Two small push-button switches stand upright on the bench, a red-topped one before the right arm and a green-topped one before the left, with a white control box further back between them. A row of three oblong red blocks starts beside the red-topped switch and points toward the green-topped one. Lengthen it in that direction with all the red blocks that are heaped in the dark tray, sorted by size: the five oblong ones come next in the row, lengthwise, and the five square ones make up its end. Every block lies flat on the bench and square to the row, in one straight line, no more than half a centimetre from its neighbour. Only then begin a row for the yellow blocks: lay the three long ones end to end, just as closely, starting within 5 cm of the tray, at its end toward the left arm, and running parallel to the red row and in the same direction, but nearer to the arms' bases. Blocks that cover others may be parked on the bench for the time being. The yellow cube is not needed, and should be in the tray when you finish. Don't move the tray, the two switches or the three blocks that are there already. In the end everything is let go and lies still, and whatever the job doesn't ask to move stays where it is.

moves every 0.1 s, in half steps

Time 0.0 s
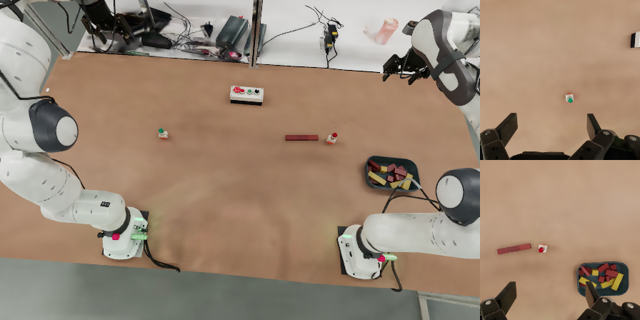C567 R643682410500600503599501485088e636626290 L387676446508600499599492490088e374630329

R508512497500502500460
R517526492500504500460
R534556471500512500460
R551582453500518500474
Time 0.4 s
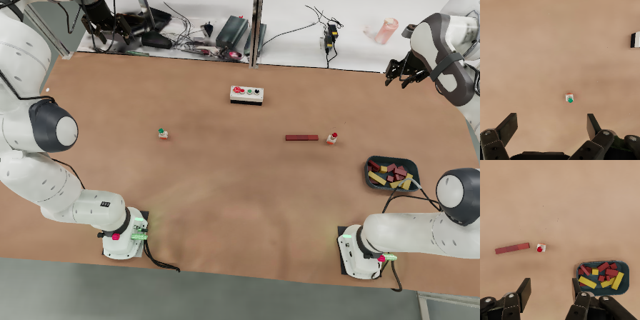C567 R645686409499600501599501483052e636626289 L387676446508600499599492490088e374630329

R568612425502532501490
R577628399503542499500
R581636380503550499500
R579638371503556497500
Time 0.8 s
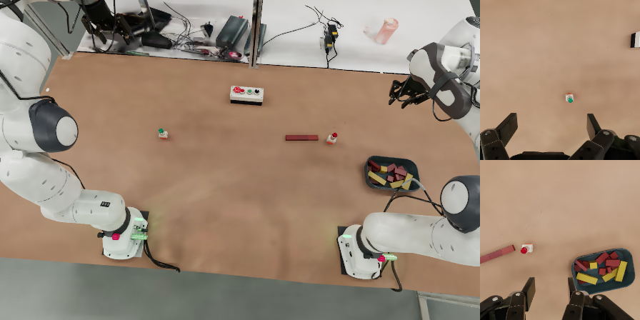C567 R656706400498600499593501464046e636626283 L387676446508600499599492490088e374630329

R579636371504558495500
R580636373504560495500
R578636377504560495500
R579636380504558495500
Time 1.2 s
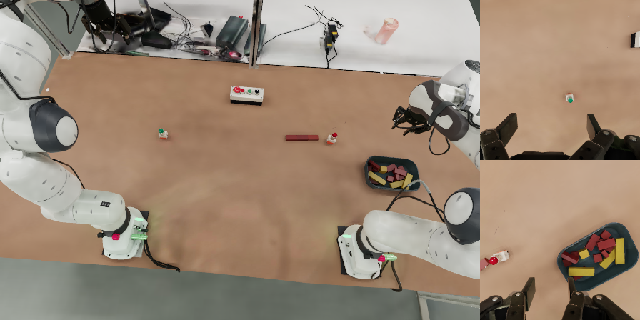C567 R668728383498600498579501439046e635626275 L387676446508600499599492490088e374630329

R579632384504552495500
R576628387502548495500
R564606404502538495500
R555588419502530495500
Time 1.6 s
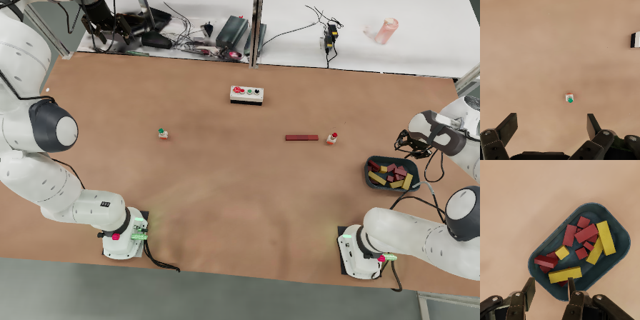C567 R679748368498600498563500423046e636626274 L387676446508600499599492490088e374630329

R544564441504520495500
R537552455502512495500
R529536469502508495500
R522528479500504496500
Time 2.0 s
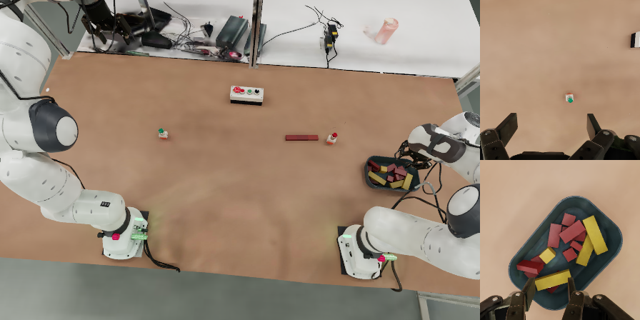C567 R683756361498600500558501419046e636626273 L387676446508600499599492490088e374630329

R515514485
R510506487
R511502490
R511500490
R510500491
R510500491
R510500491
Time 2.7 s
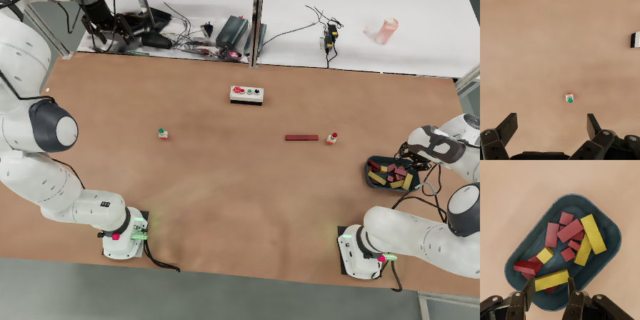C567 R684757360498600499558500418046e636626274 L387676446508600499599492490088e374630329

R510500491
R508500492
R504498495
R501498498
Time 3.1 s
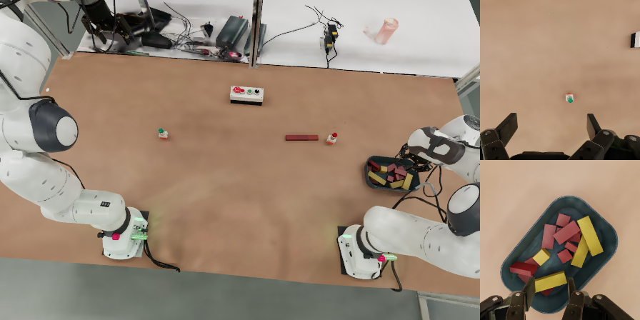C567 R685758360499600499558499419046e636626274 L387676446508600499599492490088e374630329

R498496499
R498494499
R498494499
R498494499
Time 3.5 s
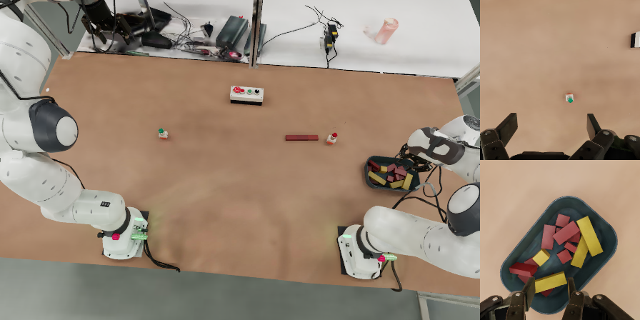C567 R685758360500600499558499418046e636626274 L387676446508600499599492490088e374630329

R498494499
R498496499
R496496498
hold
hold
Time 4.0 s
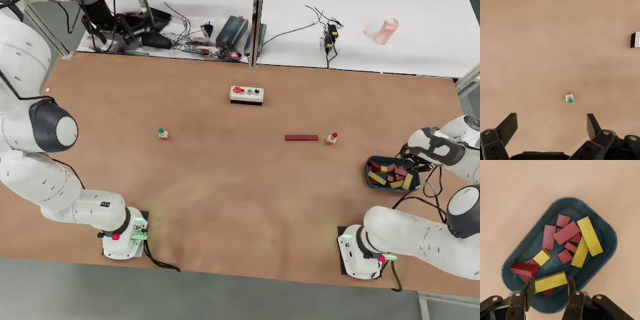C567 R685757360500600500558500418046e636626273 L387676446508600499599492490088e374630329

hold
hold
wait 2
R512510503500508500496
R524518506500516500500
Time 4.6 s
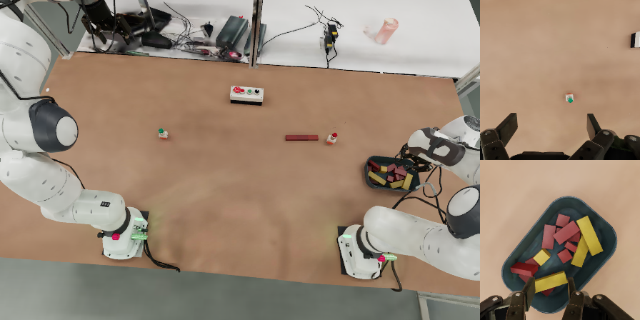C567 R685757359500600500556500417044e636626273 L387676446508600499599492490088e374630329

R544532510500538500500
R560546513500558500500
R567560516500574500500
R570570520497582501500
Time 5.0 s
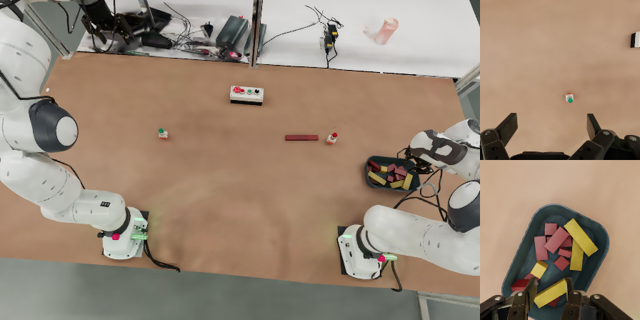C567 R691760359501600502530501405042e637626276 L387676446508600499599492490088e374630329

R568574523497586503500
R567574527496588505500
R563580530498584505500
R560586533499582506500
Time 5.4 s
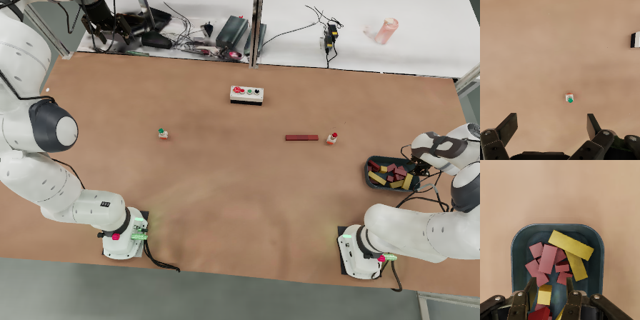C567 R699767359502600501487501401042e643626286 L387676446508600499599492490088e374630329

R550590531500560504500
R543592527498538504500
R532588523498520504500
R523584521498512504500
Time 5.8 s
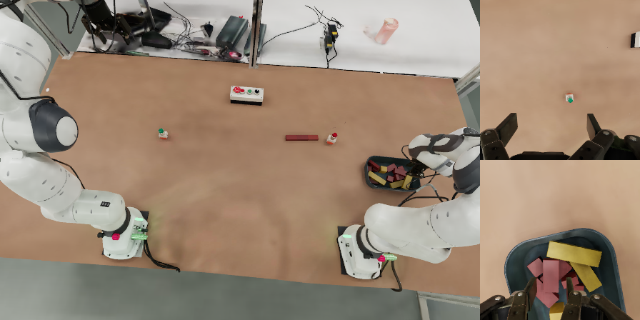C567 R703777361502600500469501405042e649628296 L387676446508600499599492490088e374630329

R518568519498508504500
R514556517498506504500
R509540515
R503528512
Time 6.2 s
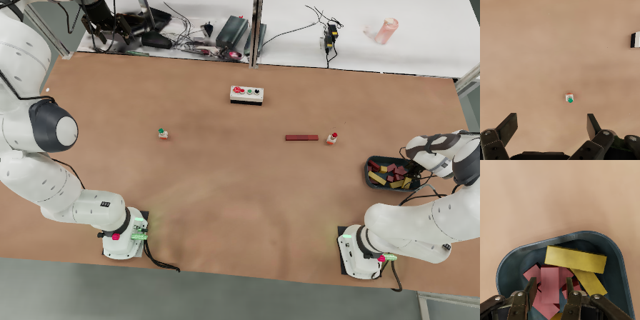C567 R703782361501600499467500406042e651630301 L387676446508600499599492490088e374630329

R503522514
R503522514
R503522514
R503522514
R503522514
R503522514
R503522512
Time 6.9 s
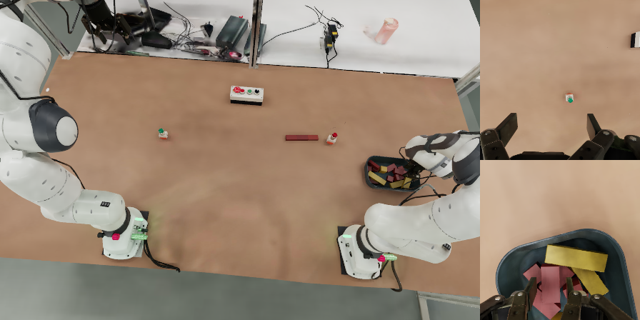C567 R703783361500600500465500406042e652630302 L387676446508600499599492490088e374630329

R506518511
R508514508
R507506503
R504500500
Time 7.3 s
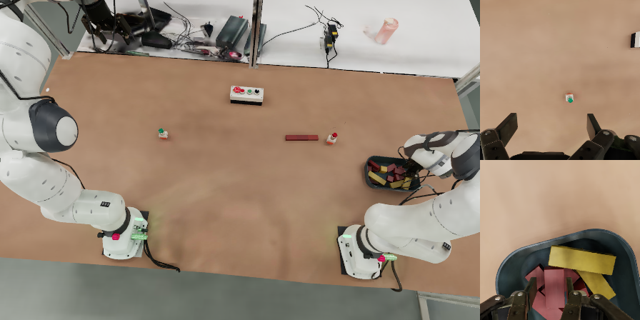C567 R704785363500600499465499406042e654631305 L387676446508600499599492490088e374630329

R501496498
R499494497
R497494497
R497494497
R497494497
R496494498
R496494498
R496494498
R496494498
R497494497
R497494497
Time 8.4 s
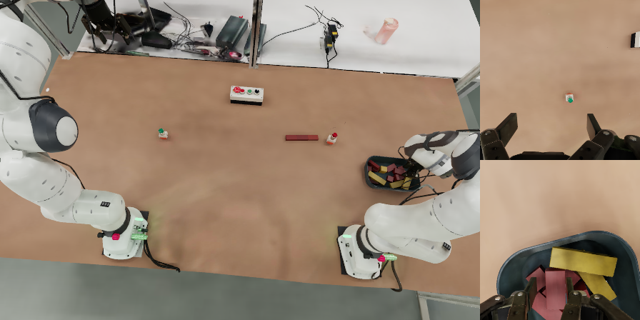C567 R704785363500600499466499406042e654632306 L387676446508600499599492490088e374630329

R497494497
R495496496
R495498496
R493500495
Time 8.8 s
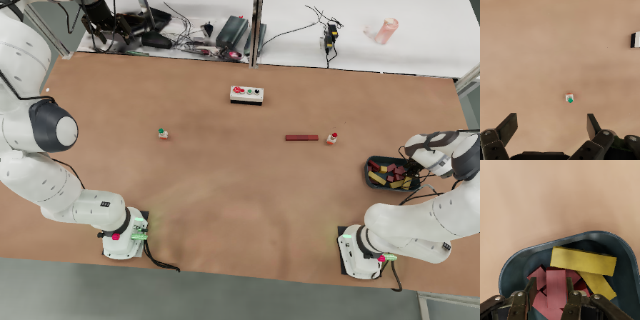C567 R704785363500600500466500406042e653631305 L387676446508600499599492490088e374630329

R495500496
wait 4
R503506503
R505512504
R507514505
R507520505
R506526507
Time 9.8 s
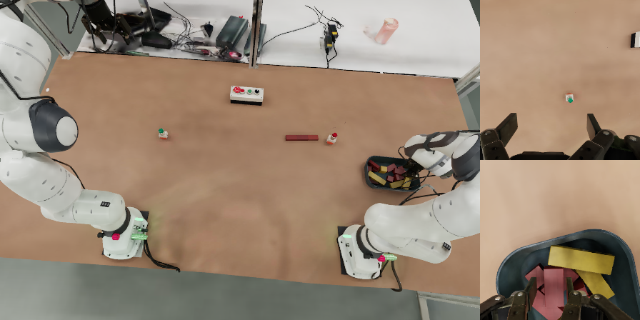C567 R703785362500600500466500406042e653631305 L387676446508600499599492490088e374630329

R506532507
R507536505
R509540504
R508534501
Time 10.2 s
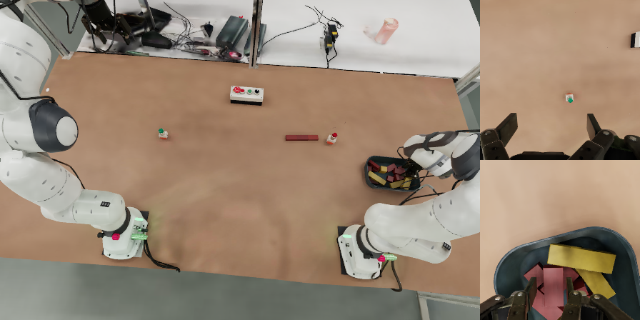C567 R703786362499600500466500406042e653631305 L387676446508600499599492490088e374630329

R504528500
R504524500
R505522502
R507522503
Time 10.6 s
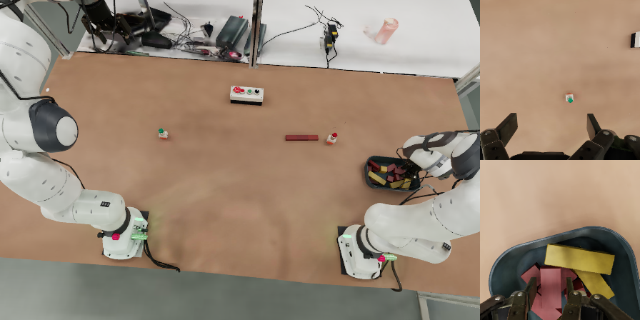C567 R702787362499600500466499406042e654632306 L387676446508600499599492490088e374630329

R507520505
R508520506
R507520505
R505518502
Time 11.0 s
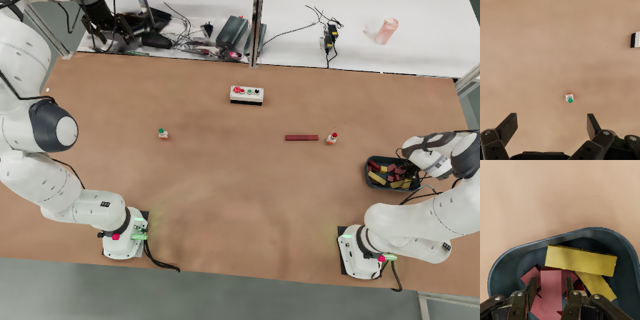C567 R703788362500600500466500406042e654632307 L387676446508600499599492490088e374630329

R505512504
R507504505
R506498507
R506494507
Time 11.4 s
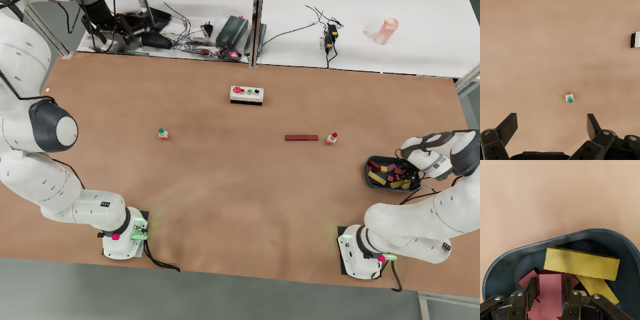C567 R703789362500600500466500406042e655633309 L387676446508600499599492490088e374630329

R502496505
hold
hold
hold
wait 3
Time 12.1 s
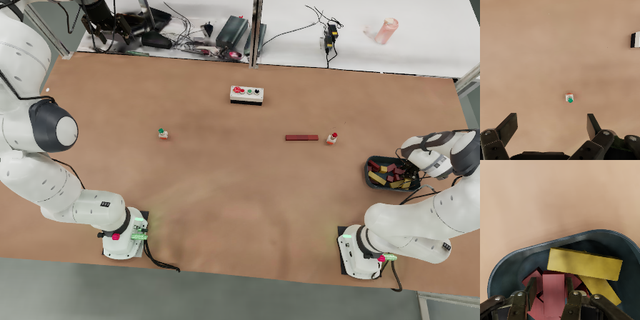C567 R703789362500600500466500406042e655633309 L387676446508600499599492490088e374630329

hold
hold
hold
hold
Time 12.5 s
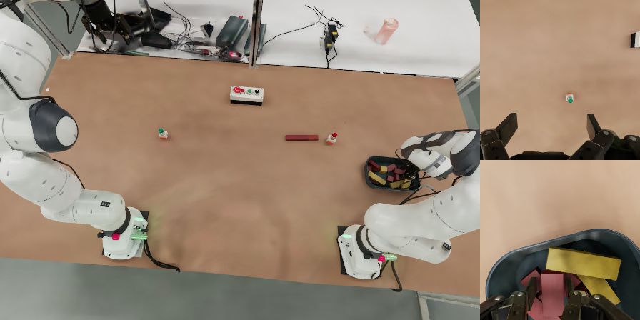C567 R703789362500600500466500406042e655633309 L387676446508600499599492490088e374630329

R502498501500498500460
R500498500500498500460
R500498500500500500460
R500498500500500500473
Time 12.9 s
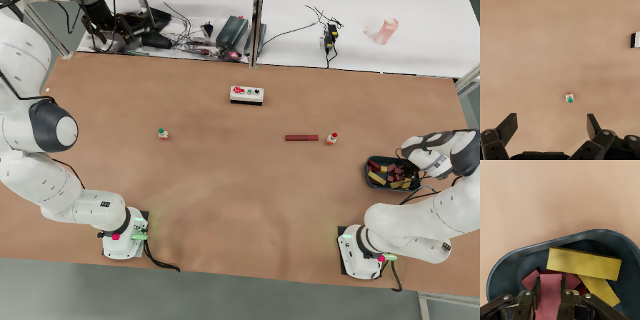C567 R703789362500600500466499406027e655633309 L387676446508600499599492490088e374630329

R500498500500500500473
R500498500500500500473
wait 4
R497482497
R493466495
R493426495
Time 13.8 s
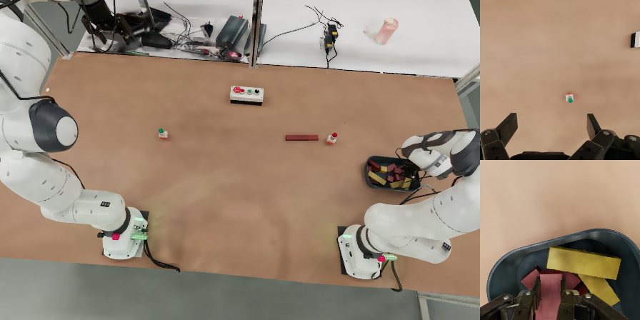C567 R703788362499600499466499406027e654632307 L387676446508600499599492490088e374630329

R494386493
R492362494
R487352494
R447380507502500495490
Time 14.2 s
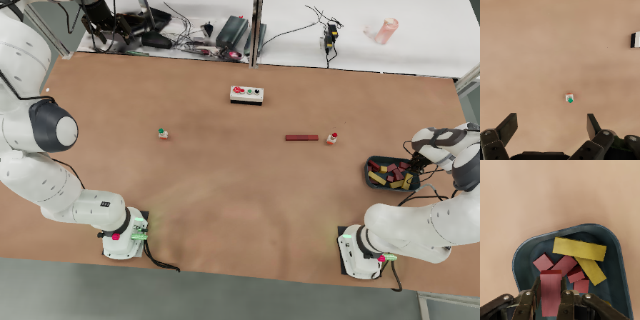C567 R702772364497600499467499406027e648628296 L387676446508600499599492490088e374630329

R412412521502498495490
R366452533501494494490
R334480539499492493490
R317498538499490493490
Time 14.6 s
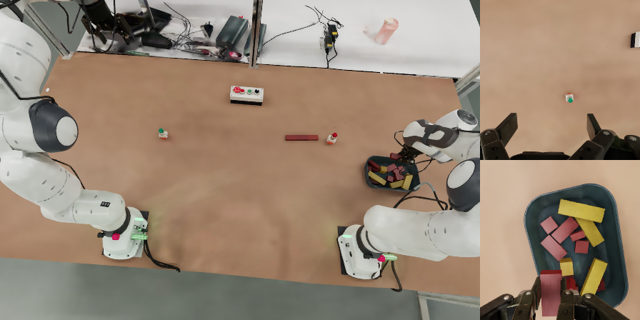C567 R683764372497600500470499404027e641626288 L387676446508600499599492490088e374630329

R317506538499490493490
R322508538501490494490
R327508542504492495490
R329508547506492496490
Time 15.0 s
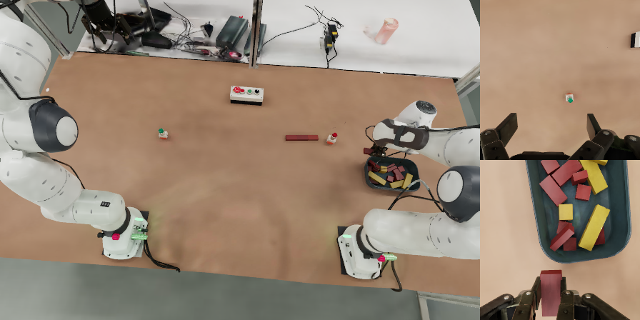C567 R654765379499600498478497403027e636626289 L387676446508600499599492490088e374630329

R329512552505490498490
R328516558505490498490
R329520567504490500490
R325526574504490500490
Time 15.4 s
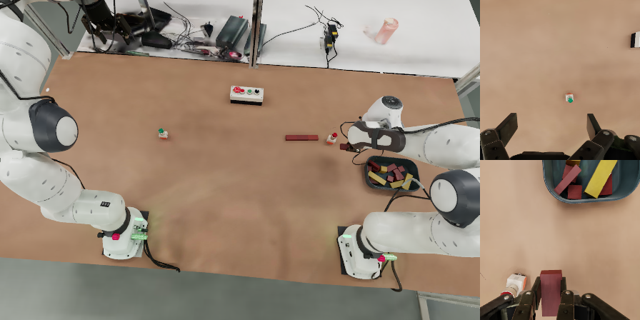C567 R627765386500600499485499401027e632627292 L387676446508600499599492490088e374630329

R326530579502490501490
R324532582502490501490
R328532584501490498490
R330532585501490498490
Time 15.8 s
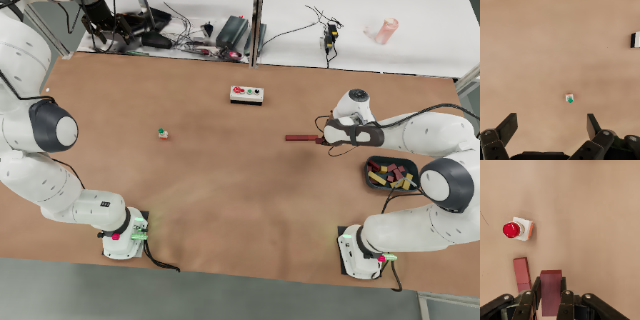C567 R599767395499600500492500400027e629629304 L387676446508600499599492490088e374630329

R328532584501490498490
R329536582500490496490
R327538581500490496490
R335552578500492496490
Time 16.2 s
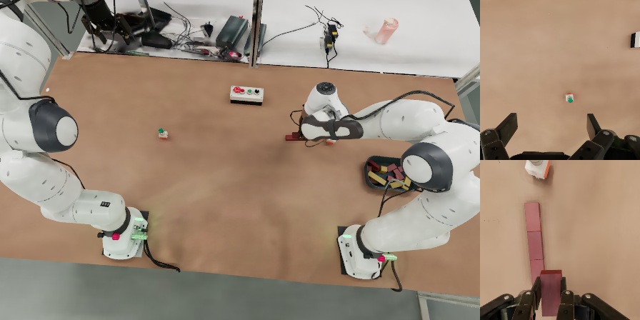C567 R572770404498600500498500400027e624636319 L387676446508600499599492490088e374630329

R344566578500494496490
R387588568502496496490
R428606560
R473604547502500495490
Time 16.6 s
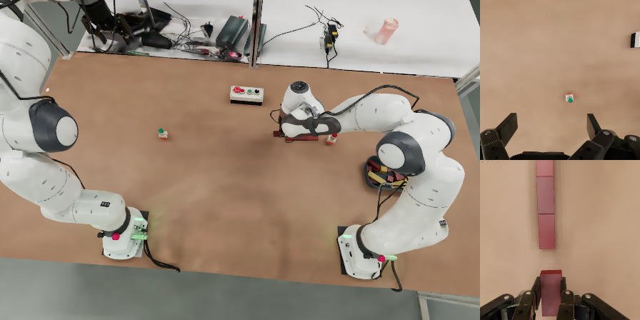C567 R554780409498600497502498400027e616647332 L387676446508600499599492490088e374630329

R495594537504500495490
R502568531506500496490
R502546525508500497490
R503522519508502497490
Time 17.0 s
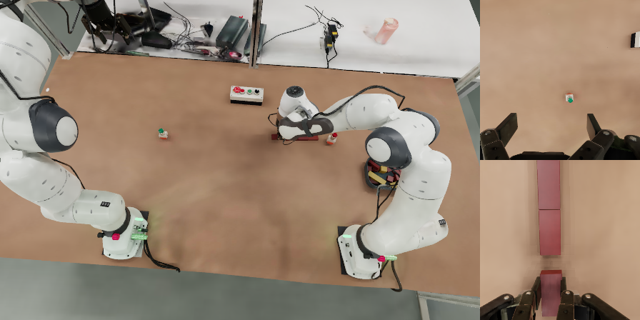C567 R554790411499600496502496400027e614653338 L387676446508600499599492490088e374630329

R505508513510502498490
R505504513510502498490
R508504512510502498490
R509504510508502497490
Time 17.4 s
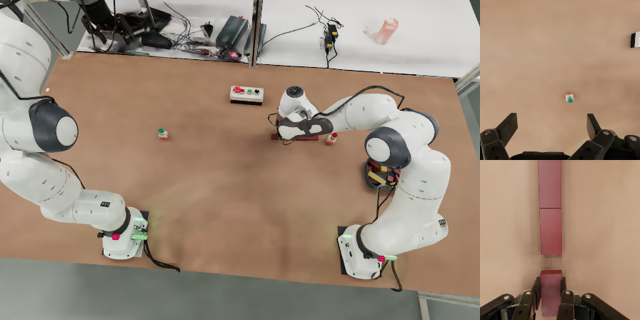C567 R553790412498600496502496400027e614653338 L387676446508600499599492490088e374630329

R509506510508502497490
R509506510508502497490
R509506510508502497490
R508506508508500497490
R504506502
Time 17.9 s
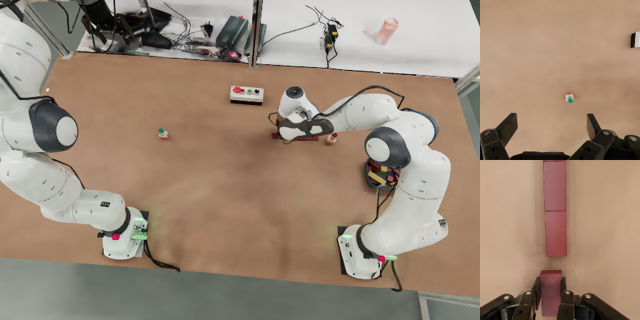C567 R554790413500600499502499400027e614653338 L387676446508600499599492490088e374630329

R502506496
R502504496
hold
hold
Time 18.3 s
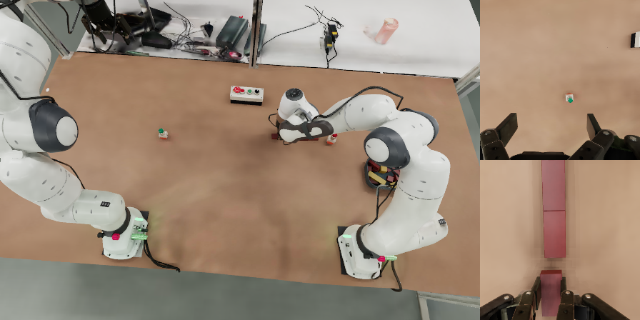C567 R554791413500600500502500400027e614654338 L387676446508600499599492490088e374630329

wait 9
R505500498
R511502496
R516504494500502500490
R522506490
R520506489
R517502490
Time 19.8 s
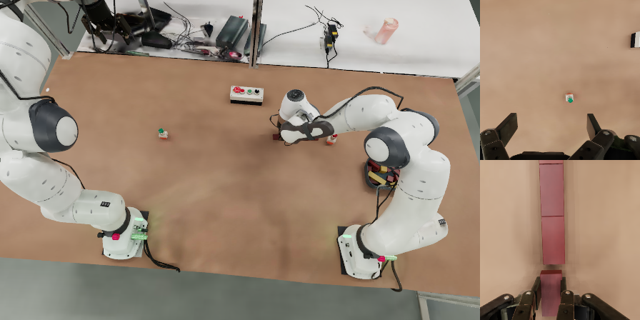C567 R556793412500600500501500400027e614654338 L387676446508600499599492490088e374630329

R514498493
R511496494
R511494494
R511494494
R513494495
R513494495
R513494495
R511494494
R510494493
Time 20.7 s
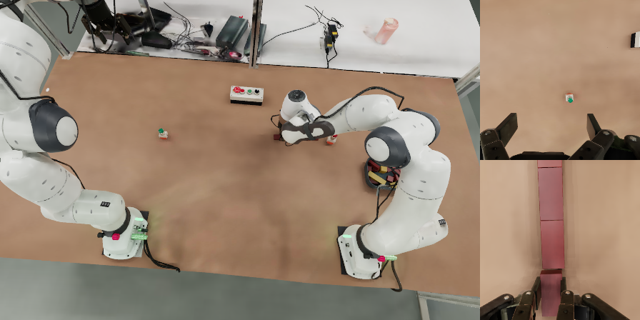C567 R557793412500600500500500400027e614653338 L387676446508600499599492490088e374630329

R510494493
R507494494
R503496497
hold
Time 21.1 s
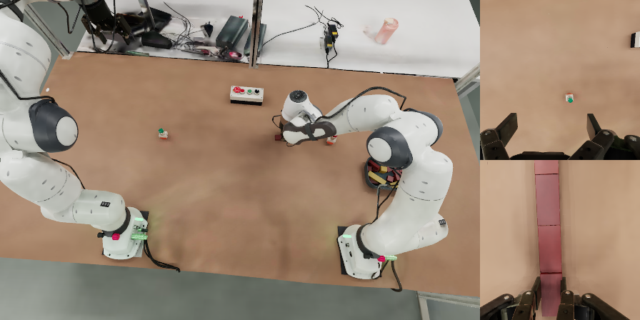C567 R559792411500600500500500400027e615652338 L387676446508600499599492490088e374630329

hold
hold
R497502501
R497502501
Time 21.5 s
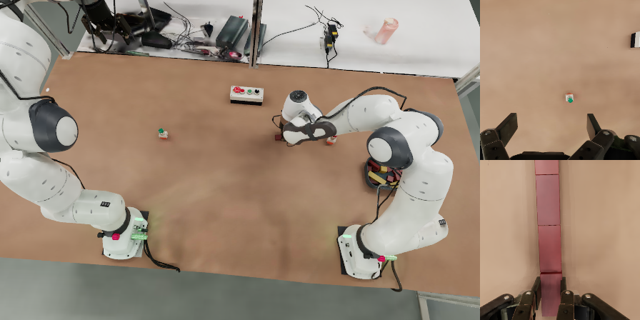C567 R559792411500600500501500400027e615652337 L387676446508600499599492490088e374630329

R497502501
R497502501
R497502501
R497502501
R497502501
R497502501
R497502501
hold
R497502501
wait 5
R497502501499502502520
R497502501500502500520
R497502501498502499520
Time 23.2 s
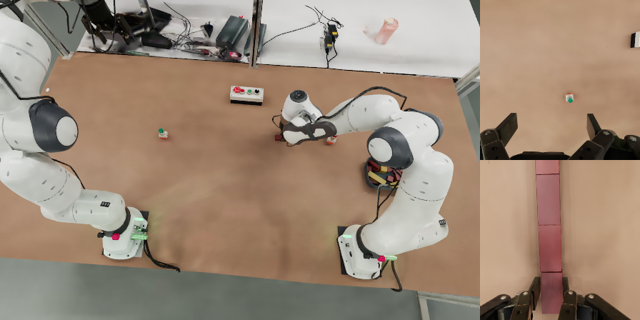C567 R559792411500600500501500400039e615652337 L387676446508600499599492490088e374630329

R497502501498502499514
hold
hold
hold
hold
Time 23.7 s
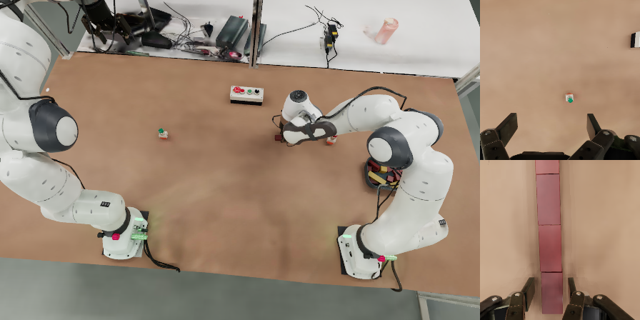C567 R558792412500600500501500400047e615652338 L387676446508600499599492490088e374630329

hold
hold
hold
hold
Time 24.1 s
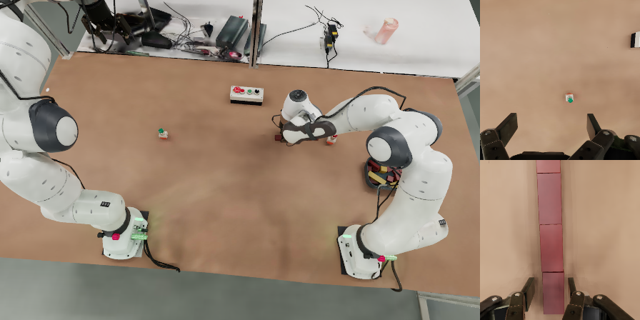C567 R558793412500600500500500400047e615653338 L387676446508600499599492490088e374630329

R501484494
R504468491
R504432491
R507396490
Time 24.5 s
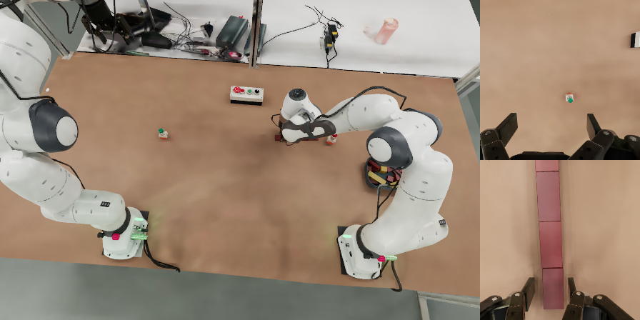C567 R557790412500600499499499400047e615651337 L387676446508600499599492490088e374630329

R523376486502498501490
R541368481502494501490
R590390465502490501490
R632418449503488499500
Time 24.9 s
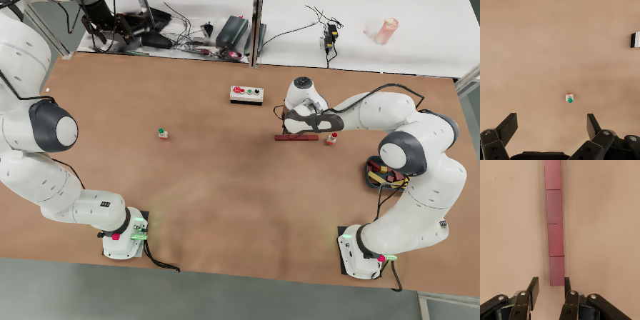C567 R560774412499600499500499400037e619644329 L387676446508600499599492490088e374630329

R673448430501484498500
R694464417501482498500
R699472410503480499500
R697476410506480501500
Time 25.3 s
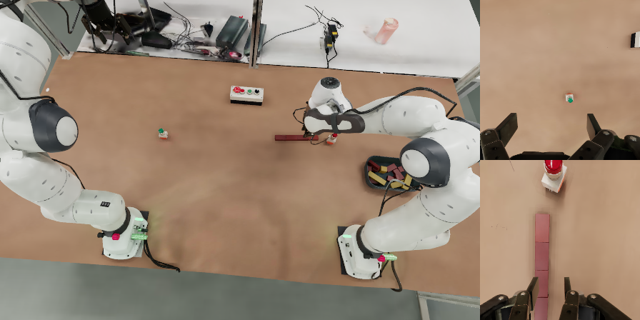C567 R585770405500600496508496400037e627635318 L387676446508600499599492490088e374630329

R695476409509478500500
R694478411509478500500
R694476412510476498500
R693476414512476499500
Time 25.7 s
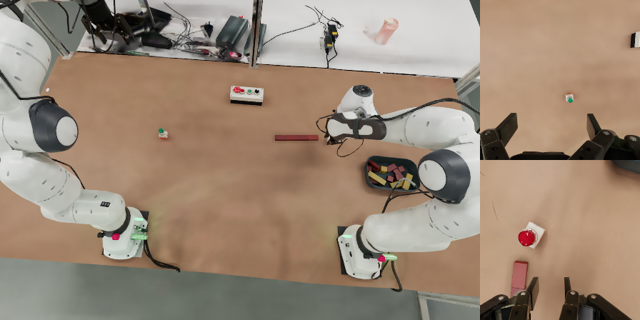C567 R612769395500600495519495402037e632630306 L387676446508600499599492490088e374630329

R690476415511476500500
R687478416511476500500
R686478415509478500500
R682478418510478498500
